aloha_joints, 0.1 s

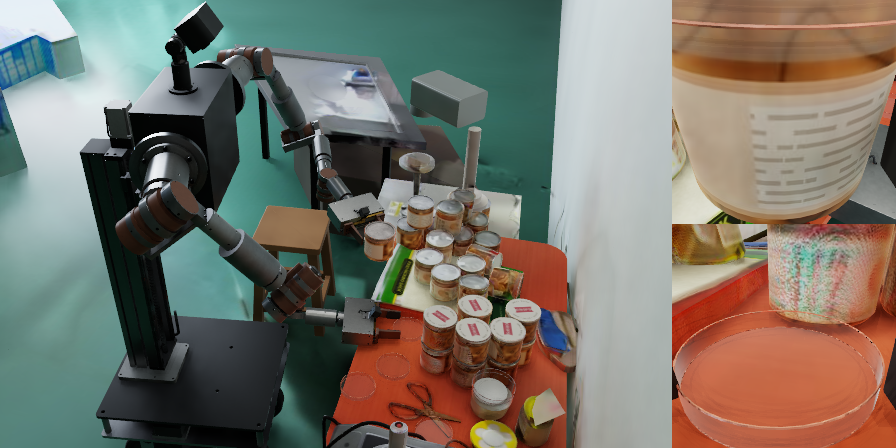R joints -53 96 -15 -49 -41 85 126, 512 -132 23, 100 3 -7, 3 -100 1, 71. L joints -100 -64 157 -103 64 21 -87, 433 42 196, 54 -83 -18, -84 -55 1, 71. Camera 493 -1562 1330, -8 82 -56, 99 10 0
[-1.746, -1.116, 2.744, -1.804, 1.109, 0.369, -1.521, 0.98, -0.921, 1.683, -0.257, -0.863, -0.720, 1.492, 2.194, 0.99]

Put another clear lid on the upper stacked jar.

[-1.752, -1.115, 2.747, -1.808, 1.105, 0.378, -1.519, 0.80, -0.920, 1.683, -0.259, -0.853, -0.726, 1.483, 2.203, 1.00]
